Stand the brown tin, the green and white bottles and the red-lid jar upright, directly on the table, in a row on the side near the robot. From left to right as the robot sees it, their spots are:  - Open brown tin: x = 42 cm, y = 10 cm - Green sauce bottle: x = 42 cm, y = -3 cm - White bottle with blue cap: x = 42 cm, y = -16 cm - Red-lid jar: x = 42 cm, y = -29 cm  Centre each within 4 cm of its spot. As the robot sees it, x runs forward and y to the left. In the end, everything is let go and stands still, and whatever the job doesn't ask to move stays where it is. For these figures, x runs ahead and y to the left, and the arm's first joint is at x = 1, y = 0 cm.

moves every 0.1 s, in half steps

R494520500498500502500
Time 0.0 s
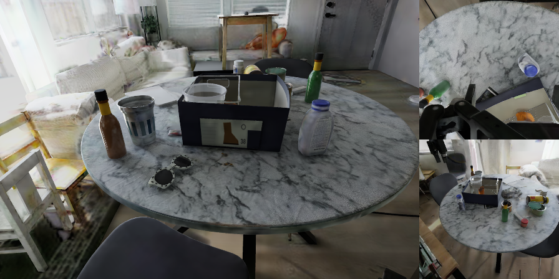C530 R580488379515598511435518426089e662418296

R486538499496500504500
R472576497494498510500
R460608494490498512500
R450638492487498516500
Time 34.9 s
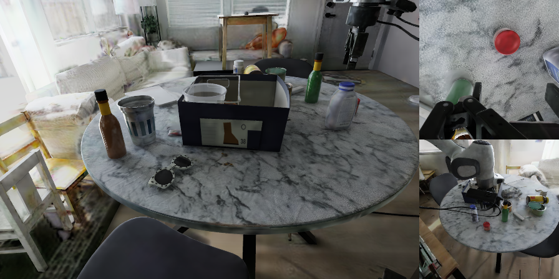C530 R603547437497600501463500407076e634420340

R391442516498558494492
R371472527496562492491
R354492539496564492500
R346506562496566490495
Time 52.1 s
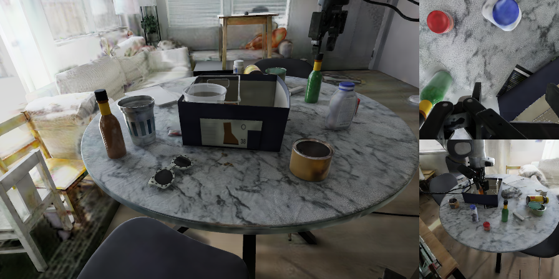C530 R579535428498600500423499436077e633419334

R563494685500474496500
R561496678500476494500
R558498672500478494500
R545502646498480494500
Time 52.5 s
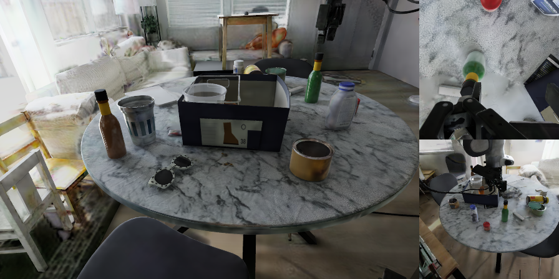C530 R590532450498600501431499427077e630423344

R531506623498484494500
R515512587498490494500
R504514558498494494500
R497516538500496494500
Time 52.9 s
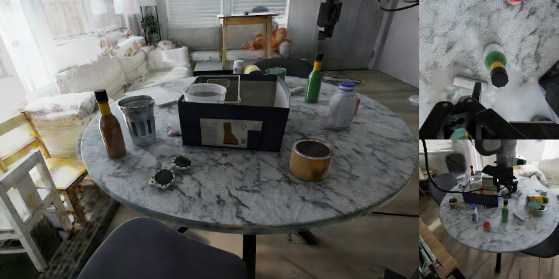C530 R593531460498600500436499423077e627427351

R497514528
R499514522
R499512520
R499512518
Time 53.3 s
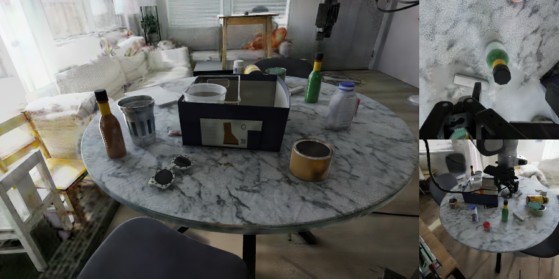C530 R593532462499600500436499423077e627428353

R501510516
R504506510
R504502504
R504498500
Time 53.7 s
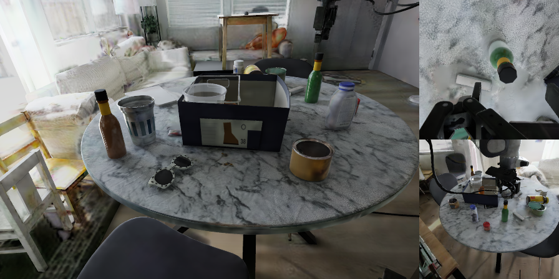C530 R593534464500600500436500423077e625430355

R502496496
R502496496
R504496496
R504496496
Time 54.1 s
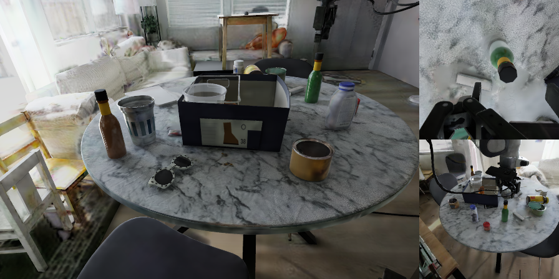C530 R593533464500600500437500423077e625430355

R504496496
R502496496
R500496494
R500496494
R500498494
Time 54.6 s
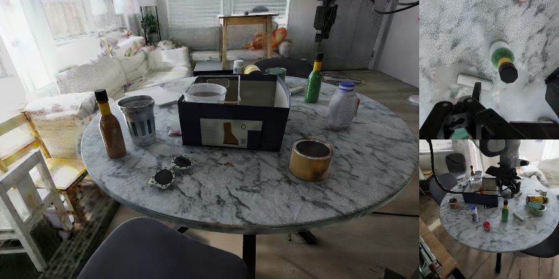C530 R593533464501600500437501423077e625429355

R500500496
R500502496
R500502496
R500502496
R500502496
hold
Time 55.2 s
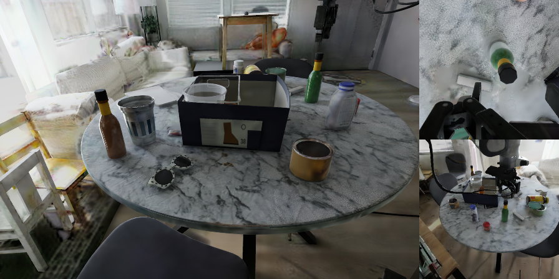C530 R593533464501600500436501423077e625429354

hold
hold
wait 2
R498522502
R500542504
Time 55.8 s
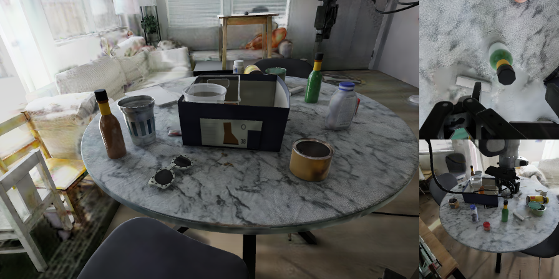C530 R593533463501600500436500423077e625429354

R500564506
R500580508
R500580512
R497572514
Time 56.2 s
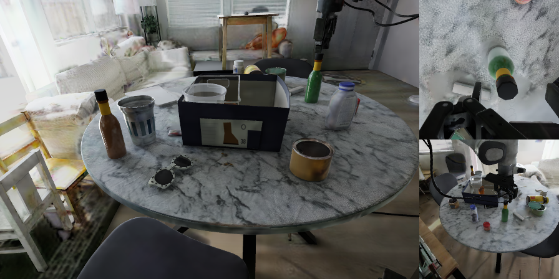C530 R594542462502600500436501423077e624430356

R495554516
R495540518
R495526518500502504486
R495518516500502504486
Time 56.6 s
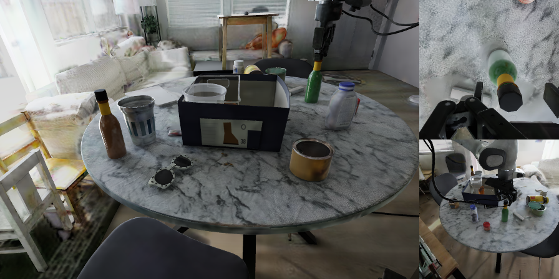C530 R594547462503600500437501423069e623432357

R495514516500502506476
R495512516500502506485
R495512516500502506460
R493512516500502506460
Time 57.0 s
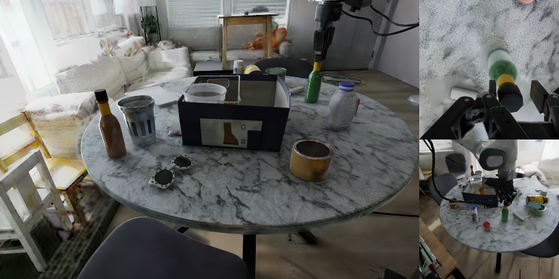C530 R594548462502600500436501423041e623432358

R493512516500502504460
R495508514500500504465
R494506512500498502474
R494506508500496502475
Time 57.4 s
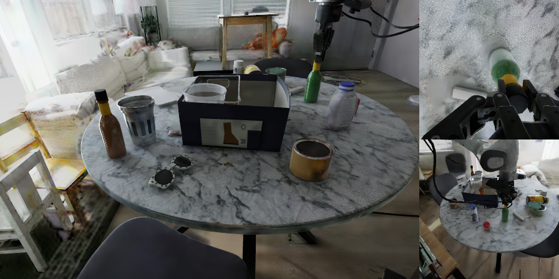C530 R594548463500600500435500424027e623433358

R494504506500496500475
R496504504
R498504502
R498504500
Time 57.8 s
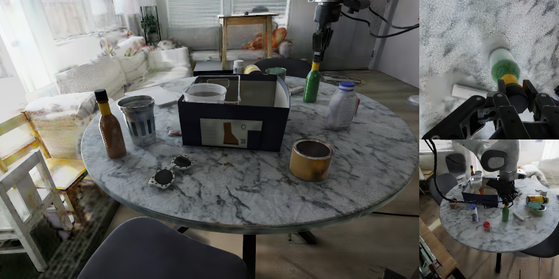C530 R593548464500600500435500424027e623433359

R500504500
R500492500
R500478498
R500456498
R500434498
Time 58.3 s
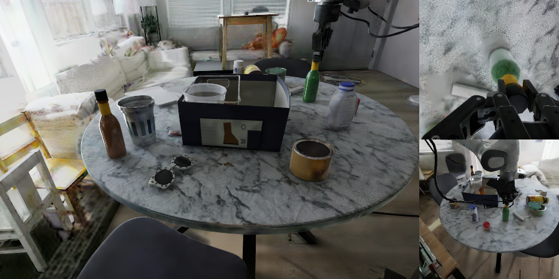C530 R593548464500600500436500423027e623433359

R502422498
R504418494
R508430490
R512444488
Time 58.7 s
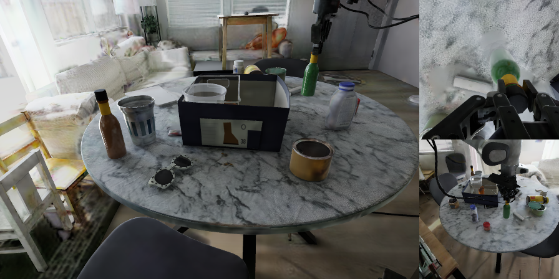C530 R591542465499600500436500423027e624432358

R515458487
R515466487
R514468489
R514468489
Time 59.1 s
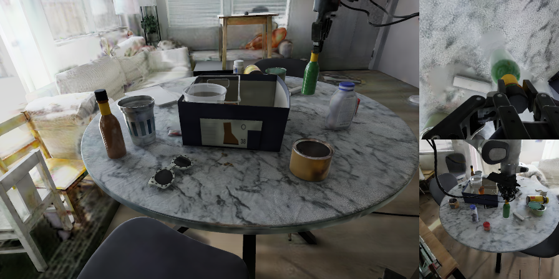C530 R591540465499600500436499423027e624432357

R514470491
R512474492
R508486494
R504498494
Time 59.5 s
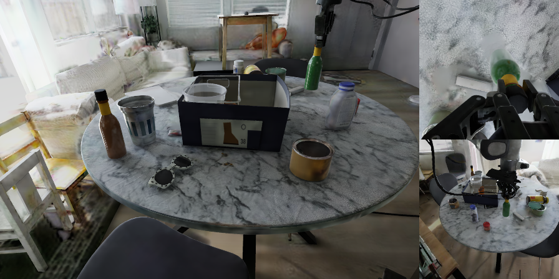C530 R593536464500600500436500423027e625430356

R502506494
R500510496
R498508496
R496504500
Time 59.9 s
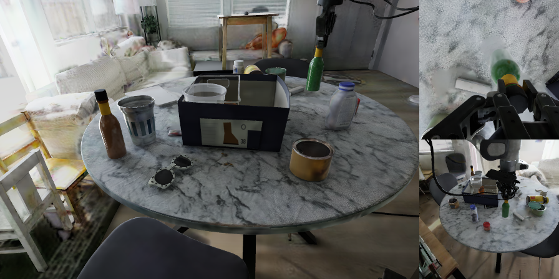C530 R594537463501600499436500423027e625430356

R496502502
R496500504
R498500504
R498500504
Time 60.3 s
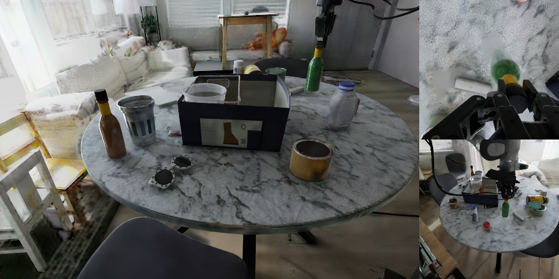C530 R593537463501600499436500423027e625430355

hold
hold
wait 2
R489500482
R477502463
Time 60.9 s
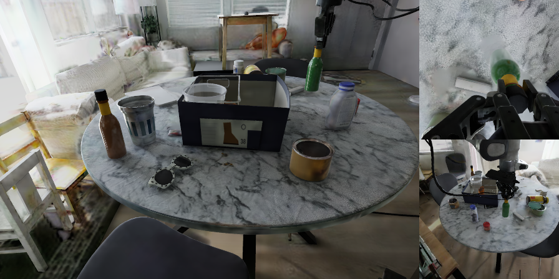C530 R593537463501600500436500423027e625430355

R455502424
R438500392
R423496359
R416494339
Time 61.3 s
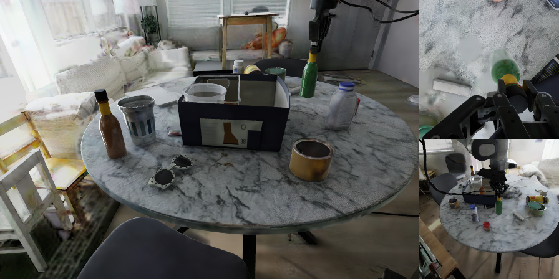C530 R583539450501600500436501423027e625426348

R420492327
R429494321
R443494320
R455494318
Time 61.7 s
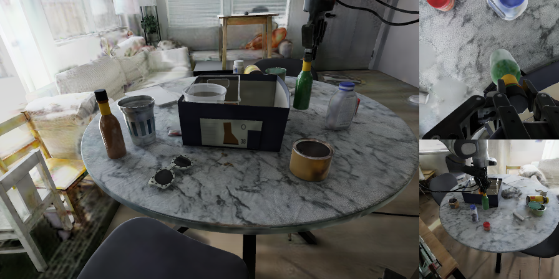C530 R570539424501600499436500423027e629420336

R479494321
R499492324
R520496337
R534500347
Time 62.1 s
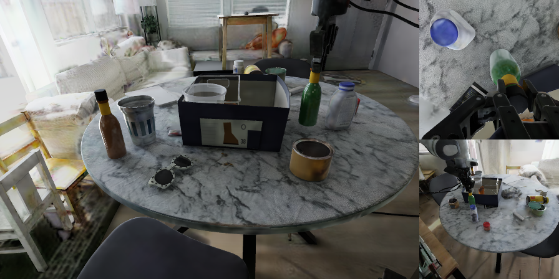C530 R567540398502600499436500423027e637416324

R535516379
R532528407
R522534447
R511534474
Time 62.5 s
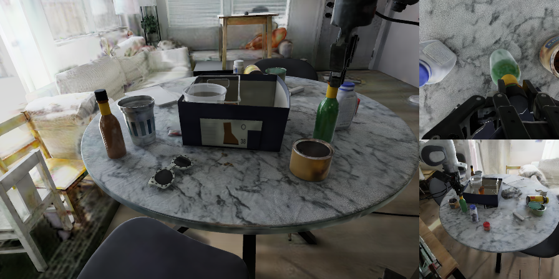C530 R571545384501600499436500423027e643415316

R502524494
R496516504
R492510508
R492506510
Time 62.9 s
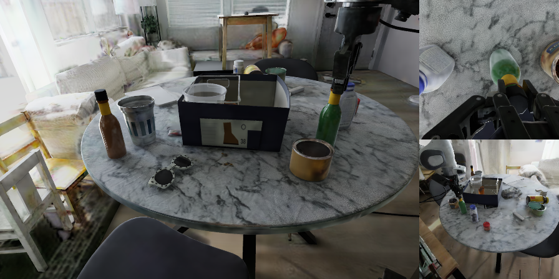C530 R573548382500600500436500423027e643415316

R492504510
R492504510
R492504510
R492504508
R492504508500502500540
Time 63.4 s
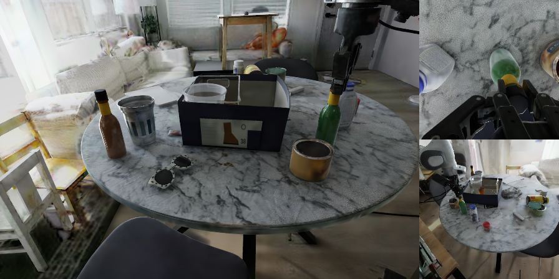C530 R572548383500600500436500423027e643415316

R492504508500500500540
R494504506500500500540
R496504504498500498531
R498502502498500498522
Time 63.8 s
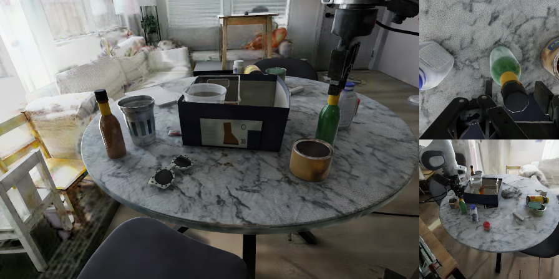C530 R571549383500600501436500423058e642415317

R502500502498500500512
hold
R504498498
R504498498
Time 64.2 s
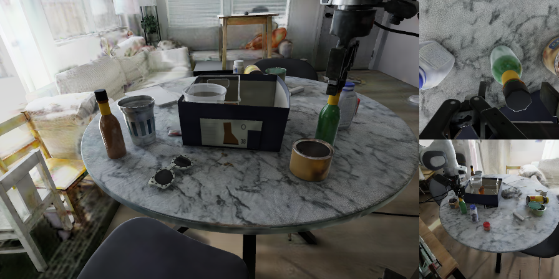C530 R571549384500600501436500423066e641415318

R502498496
R502498496
R502498496
R502498496
R502498496
R502498496
R500496496
R500496498
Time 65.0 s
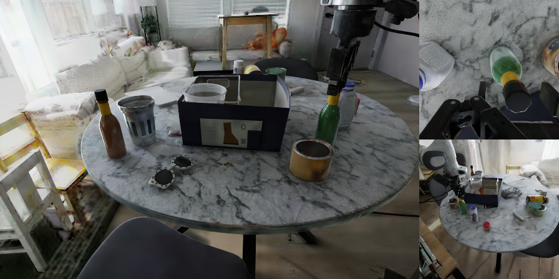C530 R571549384500600500436500423066e641415318

hold
hold
hold
hold
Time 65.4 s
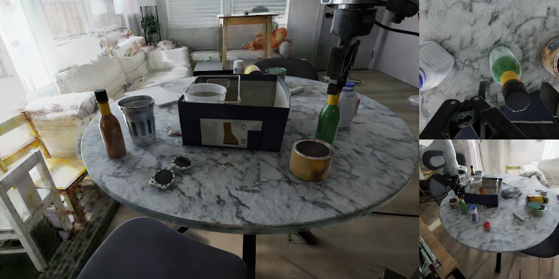C530 R571548384500600500436500423066e642415318

hold
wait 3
R502484498
R502468498
R506434494
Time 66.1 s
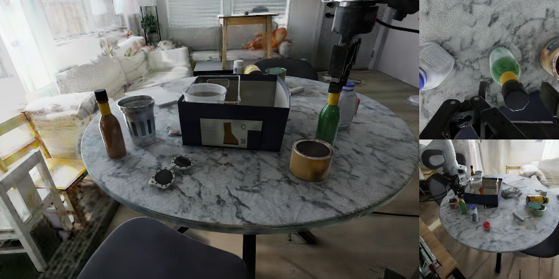C530 R572547383500600499436500423066e643415316

R508406492
R515386487502500500521
R521380481502500500521
R523396481504500500520
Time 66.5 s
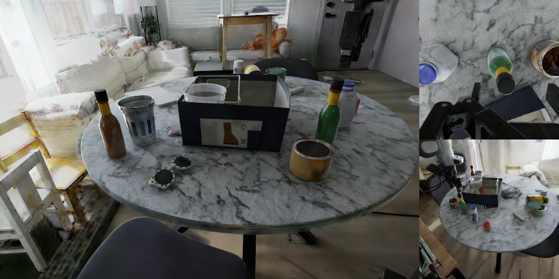C530 R574532381500600499436499423083e652415308

R521416483504502500511
R514450493
R508476498
R504496504
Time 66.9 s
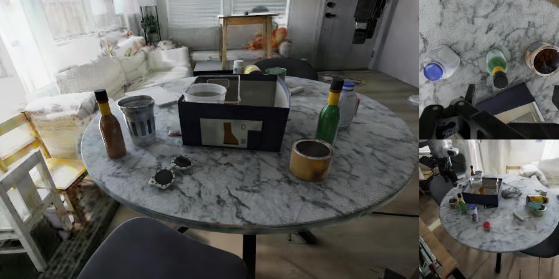C530 R576523378499600500437499423089e659416302

R502504506
R502506508
R502506508
R502506506
R500506506
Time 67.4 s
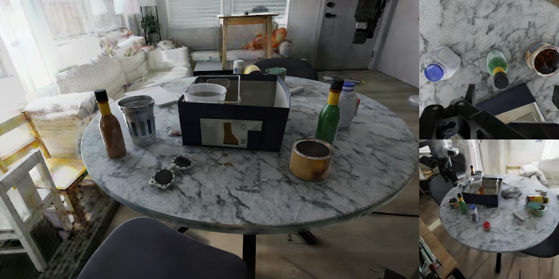C530 R576523379499600499436499423089e659416302

R500506506
R498504506
R498500506
R498498506
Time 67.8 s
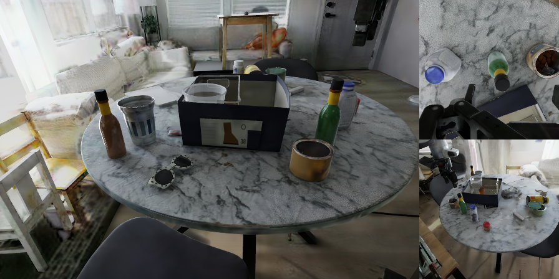C530 R576524379501600499436500423089e658416302

R496498506
R496498506
R496498504
R498498502
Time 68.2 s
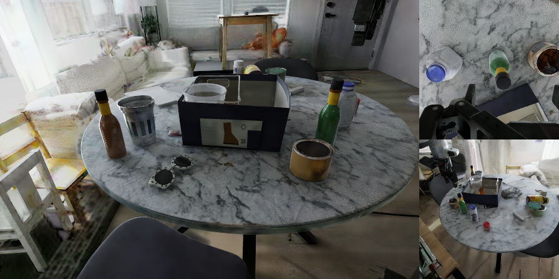C530 R576524379501600500436501423089e658416302

hold
hold
hold
hold
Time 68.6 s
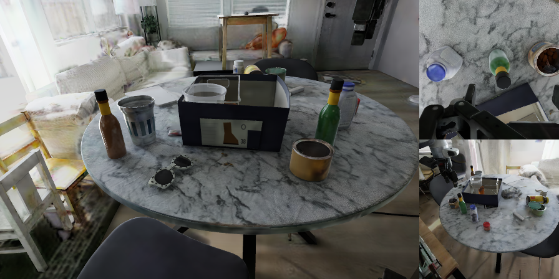C530 R576524379500600500436501423089e658416302

hold
hold
hold
hold
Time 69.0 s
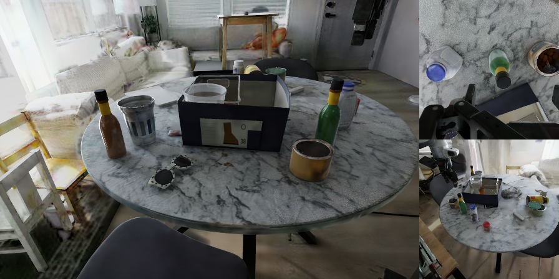C530 R576524379500600500436501423089e658416302

hold
hold
hold
hold
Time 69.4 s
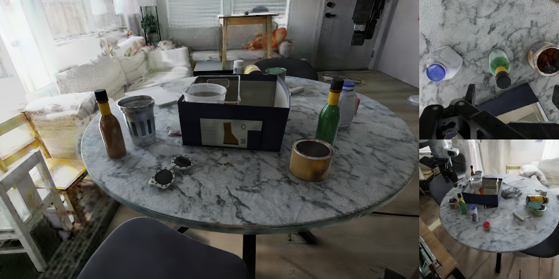C530 R576524379500600500436501423089e658416302

done
